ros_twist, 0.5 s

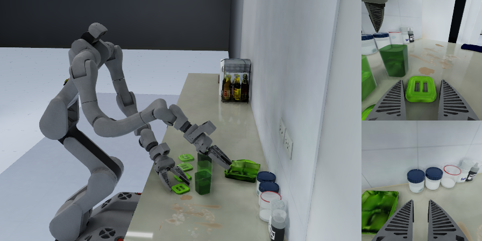R 698 -364 134, 77 -18 -62, -21 -98 1, 37. L 479 -376 19, 59 -70 -40, -77 -64 0, 90. Camera 643 -1827 873, -10 93 -34, 99 11 0

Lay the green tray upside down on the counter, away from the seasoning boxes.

right_twist: {linear: {x: 0.030, y: 0.128, z: -0.053}, angular: {x: 0.01, y: 0.03, z: -0.04}}
right_gripper: {position: 0.036}
left_twist: {linear: {x: -0.041, y: 0.051, z: 0.063}, angular: {x: 0.00, y: 0.00, z: 0.00}}
left_gripper: {position: 0.093}
